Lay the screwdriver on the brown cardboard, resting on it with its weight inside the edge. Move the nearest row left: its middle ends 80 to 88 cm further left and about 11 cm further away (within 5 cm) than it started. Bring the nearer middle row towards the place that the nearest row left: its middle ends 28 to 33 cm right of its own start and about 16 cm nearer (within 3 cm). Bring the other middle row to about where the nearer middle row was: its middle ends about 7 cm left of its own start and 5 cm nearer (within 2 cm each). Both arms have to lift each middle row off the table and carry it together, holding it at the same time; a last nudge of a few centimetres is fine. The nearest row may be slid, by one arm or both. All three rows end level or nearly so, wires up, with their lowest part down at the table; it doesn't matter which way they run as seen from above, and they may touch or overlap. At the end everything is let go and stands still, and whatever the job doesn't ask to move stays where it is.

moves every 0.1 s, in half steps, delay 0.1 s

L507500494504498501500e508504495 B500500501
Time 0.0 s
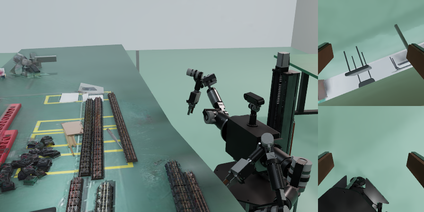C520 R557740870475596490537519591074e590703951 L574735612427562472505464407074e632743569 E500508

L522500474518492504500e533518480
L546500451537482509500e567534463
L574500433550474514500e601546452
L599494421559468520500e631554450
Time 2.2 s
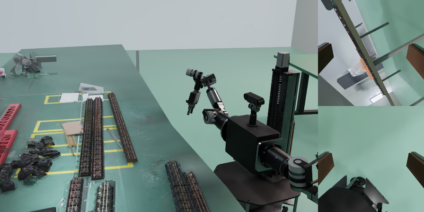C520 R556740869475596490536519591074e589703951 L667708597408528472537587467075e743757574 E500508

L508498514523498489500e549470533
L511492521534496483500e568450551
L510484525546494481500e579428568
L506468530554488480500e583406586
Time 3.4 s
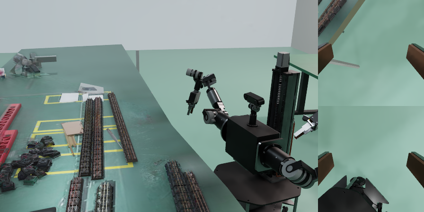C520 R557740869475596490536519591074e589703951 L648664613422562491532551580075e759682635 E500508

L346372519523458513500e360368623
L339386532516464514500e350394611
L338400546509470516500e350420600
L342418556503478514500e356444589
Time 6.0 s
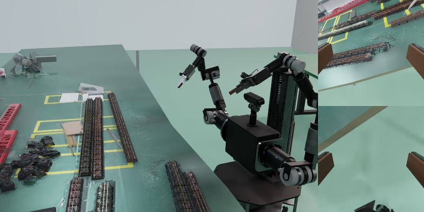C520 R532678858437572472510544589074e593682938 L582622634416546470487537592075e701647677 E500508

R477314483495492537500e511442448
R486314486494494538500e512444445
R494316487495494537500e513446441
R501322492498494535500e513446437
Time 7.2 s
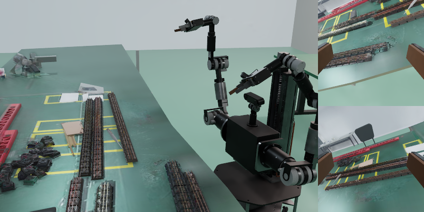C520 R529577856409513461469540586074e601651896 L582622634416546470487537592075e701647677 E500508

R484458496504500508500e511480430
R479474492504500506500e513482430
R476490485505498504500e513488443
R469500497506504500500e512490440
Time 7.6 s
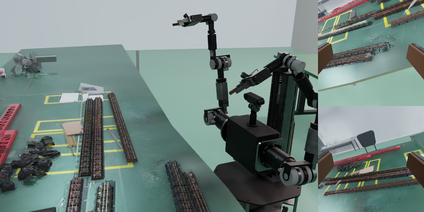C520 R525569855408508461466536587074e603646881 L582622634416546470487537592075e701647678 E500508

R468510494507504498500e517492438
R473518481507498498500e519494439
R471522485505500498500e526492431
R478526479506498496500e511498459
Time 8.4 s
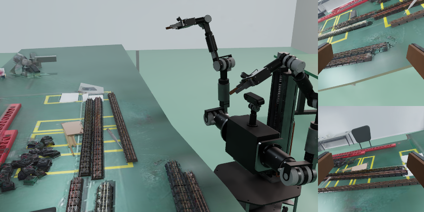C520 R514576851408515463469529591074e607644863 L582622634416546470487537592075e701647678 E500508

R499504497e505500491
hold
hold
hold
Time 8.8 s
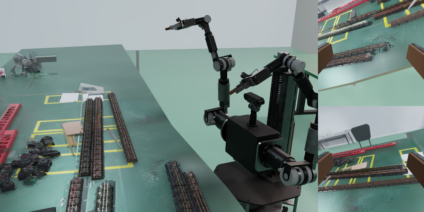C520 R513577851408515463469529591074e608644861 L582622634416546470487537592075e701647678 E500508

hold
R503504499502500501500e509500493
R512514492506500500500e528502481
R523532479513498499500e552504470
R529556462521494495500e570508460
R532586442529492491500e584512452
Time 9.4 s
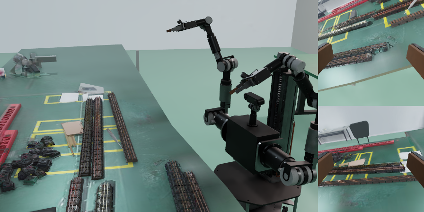C520 R517585847409521464468519593075e618645855 L582622634416546470487537592075e701647678 E500508

R532612426538492489500e592520449
R534628414543490486500e588524452
R532626420543488486500e574524461
R528608436538490489500e558522470
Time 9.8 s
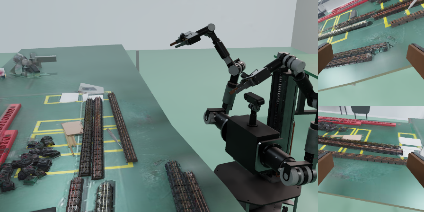C520 R523612830415541468462493592075e634649846 L582622634416546470487537592075e701647678 E500508

R518566462524494494500e535514481
R508524484508498496500e514506492
R503502497
R500500500
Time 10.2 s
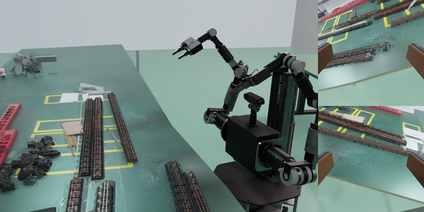C520 R526620825417547470459485590075e640651843 L582622634416546470487537592075e701647678 E500508

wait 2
B504497499
B508494498
B512491497
B515489497
B516488497
B517487497
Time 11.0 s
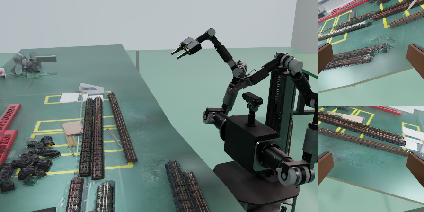C520 R523620826417547470459485590075e637651844 L579622635416546470487537592075e698647678 E500508

B517487496
B517487496
B517487496
B517487496
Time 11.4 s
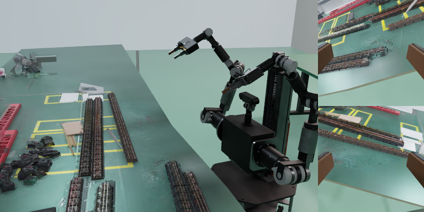C520 R518620829417547471460485590075e633651846 L572622637416546470488537592075e692647680 E500508

B516487496
B516488496
B516488496
B517488496
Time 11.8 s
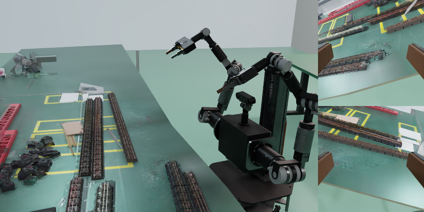C520 R515620832416547471460485591075e629651848 L568622639416546471488537592075e687647681 E500508

B517487496
B517487496
B517487496
B517487496
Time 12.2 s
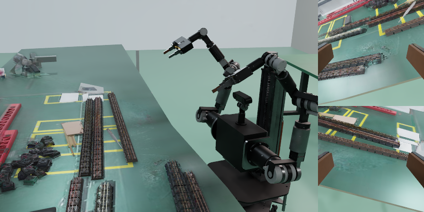C520 R510620834416547472461485591075e625651849 L562622641416546472489537592075e682647682 E500508

B517487496
B517487496
B517487496
B516488496
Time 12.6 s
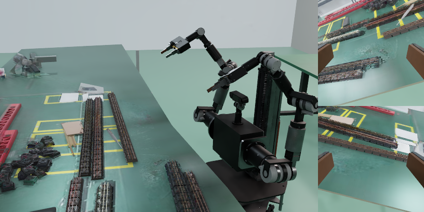C520 R506620837416547472462485591075e620651851 L556622644416546472490537592075e677647684 E500508

B516488496
B516488496
B517487496
B517487497
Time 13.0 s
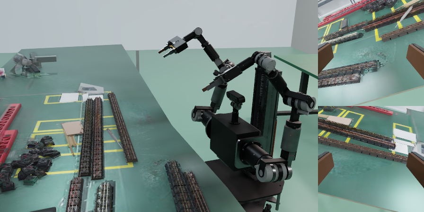C520 R502620839416547473462485591075e616651853 L551622646415546473490537592075e671647685 E500508

B517487496
B517487496
B517487496
B517487496
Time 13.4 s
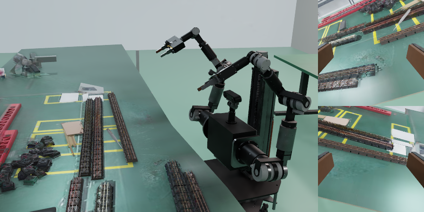C520 R497620842416547473463485592075e612651855 L545622648415546473491537592075e666647687 E500508

B517487496
B516488496
B516488496
B516488496
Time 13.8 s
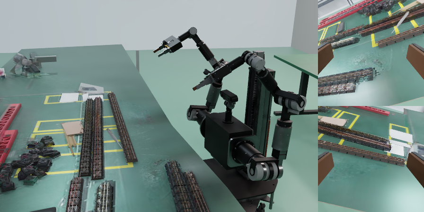C520 R492620845416547474464485592075e607651857 L539622651415546474492537592075e660647689 E500508

B517487496
B517487496
B517487496
B517487496
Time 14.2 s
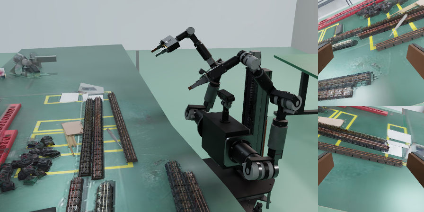C520 R489620847415547475464485592075e604651859 L534622653415546474492537593075e655647690 E500508

B517487496
B517487496
B517487496
B516488496
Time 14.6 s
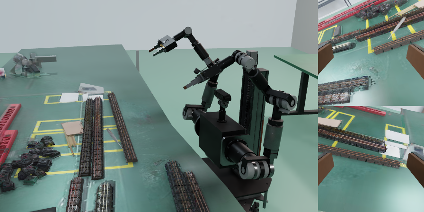C520 R484620850415547475465485592075e599651861 L528622656415546475493537593075e650647692 E500508

B516488497
B516488496
B517488496
B517487496
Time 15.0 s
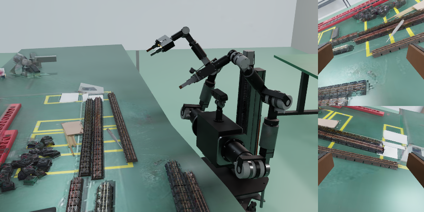C520 R480620853415547476465485593075e595651863 L522622658415546476493537593075e644647693 E500508

B517487496
B517487496
B517487496
B517487496
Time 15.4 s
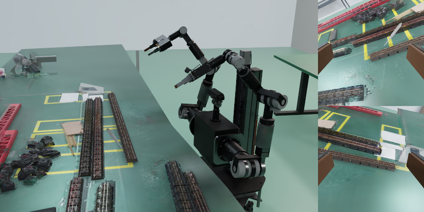C520 R476620856415547476466485593075e591651865 L517622660414546476494537593075e639647695 E500508

B517487496
B517488496
B516488496
B516488496
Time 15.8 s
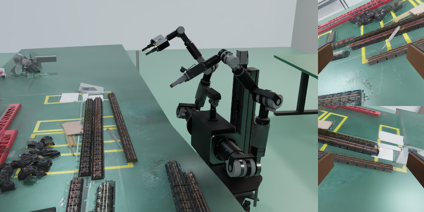C520 R472620858415547477467485593075e587651867 L512622663414546477495537593075e634647697 E500508

B516487496
B517487496
B517487497
B517487496
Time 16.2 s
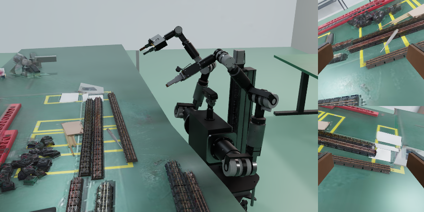C520 R468620861415547477467485593075e583651869 L506622666414546477495537593075e629647698 E500508

B517487496
B517488496
B517488496
B517488496
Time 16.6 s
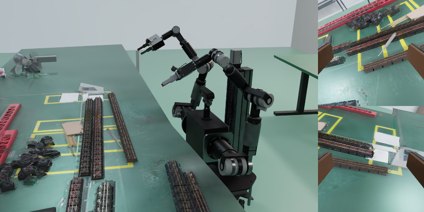C520 R463620864414547478468485594075e578651871 L500622669414546478496537593075e623647700 E500508

B516487496
B516487496
B516487497
B517487496
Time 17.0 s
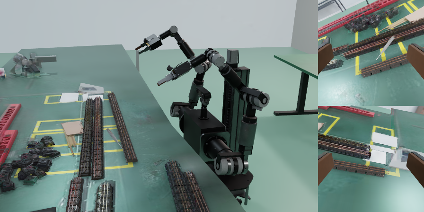C520 R459620867414547479468485594075e575651873 L495622671414546478497537593075e618647702 E500508

B517488496
B517488496
B517488496
B517487496
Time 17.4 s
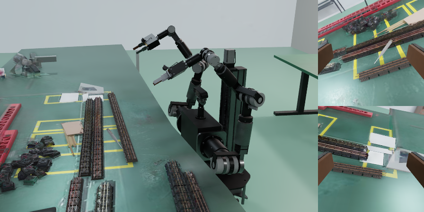C520 R455620870414547479469485594075e570651875 L489622674414546479497537593075e613647704 E500508

B517487496
B517487496
B517487496
B517488496
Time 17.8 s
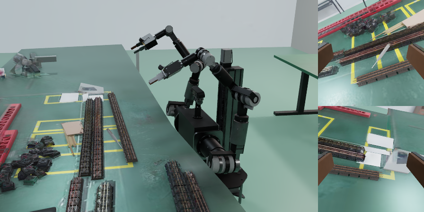C520 R451620873414547480470485594075e566651877 L484622676413546480498537593075e608647706 E500508

B517488496
B516488496
B516487497
B516487496
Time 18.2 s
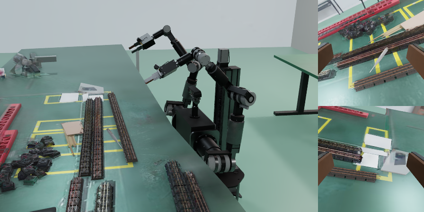C520 R447620876414547480470485594075e562651879 L479622679413546480498537593075e603647708 E500508

B517487496
B517487496
B517488496
B517488496
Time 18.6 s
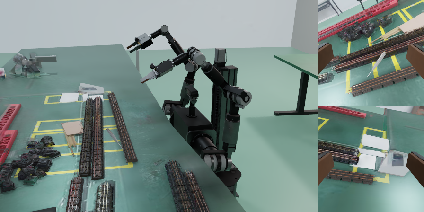C520 R443620879414547481471485595075e558651882 L473622682413546481499537593075e597647710 E500508

B517488496
B517487496
B517487496
B517487496
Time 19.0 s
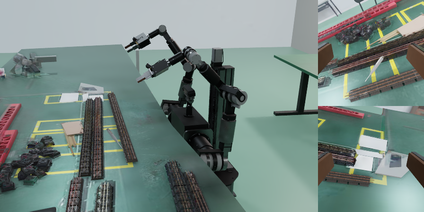C520 R439620882414547482472485595075e554651884 L468622685413546481500537593075e592647712 E500508

B517487496
B513491497
B509494498
B505497499
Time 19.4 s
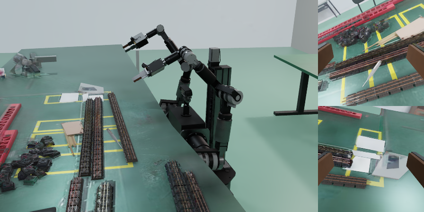C520 R435620885414547482472485595075e551651886 L463622688413546482500537593075e588647714 E500508

hold
hold
hold
L497506497e497500497
L488522491503506495500e491496486
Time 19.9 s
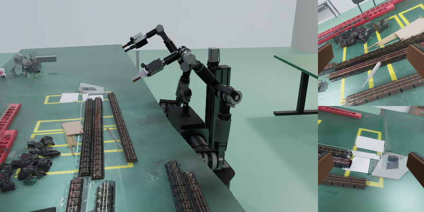C520 R435620885414547482472485595075e550651886 L462622688413546482500537593075e586647713 E500508

L477542483505516487500e481490465
L467562472508522483500e473488447
L462576469512528482500e469488436
L460588467514536483500e461490424
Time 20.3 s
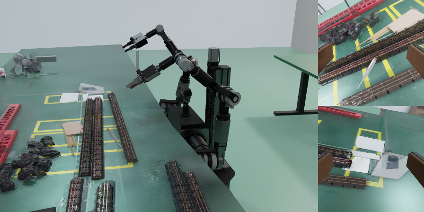C520 R435620885414547482472485595075e550651886 L457633684416555496517532593075e582645705 E500508

L460594465516538485500e458492417
L462598465521540486500e452498408
L466596466524542491500e450504401
L469592465525540497500e450510399
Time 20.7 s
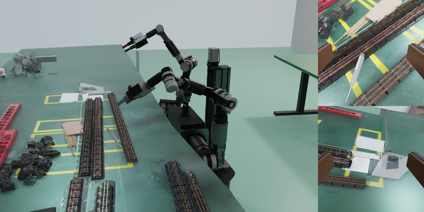C520 R435620885413547482472485595075e550651886 L449653677427562529548517586074e573644687 E500508

L473588464528538504500e452516402
L478580460529534508500e453522404
L482572459528528510500e456528409
L486564458528522514500e463530416
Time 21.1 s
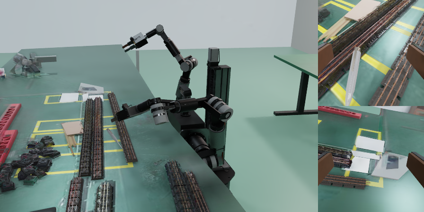C520 R435620885413547482472485595075e550651886 L444671669437550560570503571074e563648666 E500508

L488554459525516516500e469532426
L492546461521512515500e475530437
L495538464517508514500e480526451
L496526472514504511500e485520464
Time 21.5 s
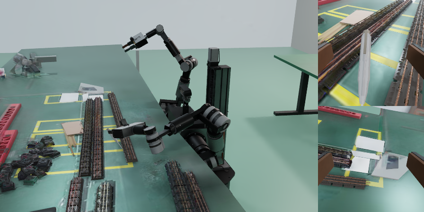C520 R435620885413547482472485595075e550651886 L442682661440530574578500562074e557654651 E500508

L497516485507502506500e492512480
L499506494e498504491
hold
hold
